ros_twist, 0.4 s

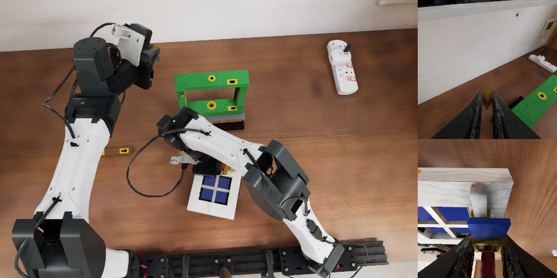R 260 -7 74, -11 -39 -91, 97 -26 0, 31. L 486 141 317, 79 -51 -35, -55 -83 -2, 12. Camera 27 34 909, 36 -2 -93, -6 -100 -1

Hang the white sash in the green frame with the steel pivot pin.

right_twist: {linear: {x: 0.002, y: -0.020, z: 0.060}, angular: {x: 0.19, y: -0.44, z: -0.05}}
right_gripper: {position: 0.000}
left_twist: {linear: {x: -0.037, y: -0.132, z: 0.007}, angular: {x: 0.01, y: 0.02, z: -0.26}}
left_gripper: {position: 0.000}
